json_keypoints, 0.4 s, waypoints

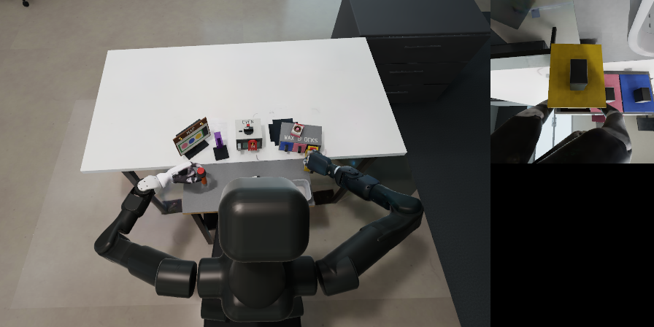R 503 -272 69, 77 -10 -63, 13 99 0, 43, tips 0 88 169, 0 149 180, -12 94 122, -29 102 125, -46 106 121. L 386 191 168, -43 -90 -2, 90 -43 2, 22, tips -2 108 157, -2 156 162, 11 110 106, 31 106 108, 49 108 108. Camera -92 20 1174, 46 0 -89, -2 -100 -1
{"right": {"points": [410.7, -259.6, 145.3, 498.6, -303.2, 69.4, 506.8, -240.6, 69.2], "thumb": [0.5, 88.3, 169.1], "index": [0.0, 148.8, 180.0], "middle": [-12.2, 94.0, 122.2], "ring": [-29.0, 101.9, 125.0], "little": [-45.5, 105.6, 120.7]}, "left": {"points": [437.8, 299.7, 171.1, 405.3, 182.4, 168.8, 367.6, 200.2, 168.2], "thumb": [-2.1, 107.6, 157.0], "index": [-2.5, 155.7, 161.6], "middle": [11.3, 109.8, 106.2], "ring": [30.7, 106.0, 108.0], "little": [49.2, 108.3, 107.8]}}

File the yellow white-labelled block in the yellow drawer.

{"right": {"points": [395.9, -258.4, 165.6, 482.5, -308.5, 89.0, 492.2, -231.9, 88.7], "thumb": [0.4, 86.9, 169.5], "index": [0.1, 153.8, 180.2], "ring": [-29.0, 101.9, 124.9]}, "left": {"points": [438.5, 299.2, 170.6, 395.8, 186.6, 168.5, 377.8, 195.3, 168.4], "thumb": [-2.3, 106.8, 157.2], "index": [-2.4, 155.0, 161.5]}}
